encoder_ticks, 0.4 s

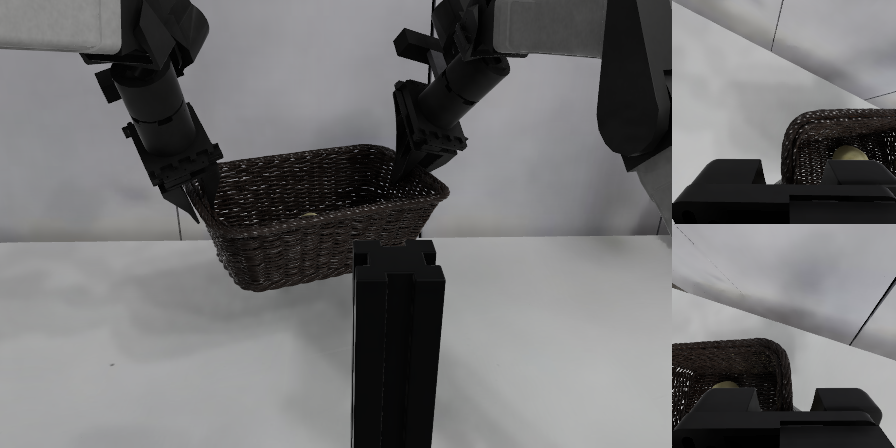R joints 15 133 126 -45 -20 3, 522 -97 167, 46 49 -74, 41 -86 -31, 14. L joints -19 105 93 -47 -7 -42, 413 152 169, 53 -5 -84, 34 -90 27, 15. Camera -258 13 472, 90 -2 -43, -3 -100 0
2224,3562,3480,1536,1819,2082,14,1830,3238,3107,1516,1968,1570,15

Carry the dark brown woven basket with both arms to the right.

2188,3520,3464,1501,1808,2048,0,1783,3265,3175,1466,1953,1522,7
